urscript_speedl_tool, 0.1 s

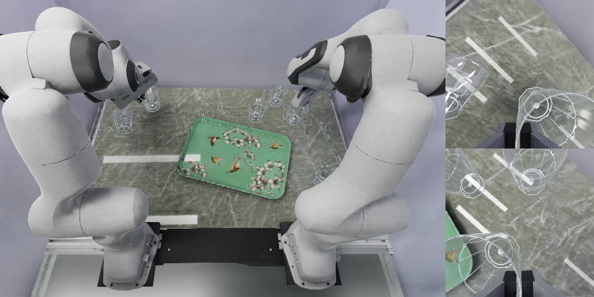R 368 805 715, -8 99 -7, 74 11 67, 4. L -333 806 727, 8 99 8, 69 -12 72, 4. Camera 935, 2 86 51, 100 -2 0

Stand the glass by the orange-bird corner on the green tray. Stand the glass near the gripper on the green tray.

speedl(in_tool([0.000, 0.000, 0.000, 0.00, 0.00, 0.00]), a=5) # right
rq_move(255) # right
speedl(in_tool([0.001, -0.001, -0.003, 0.00, 0.00, 0.00]), a=5) # left
rq_move(255) # left
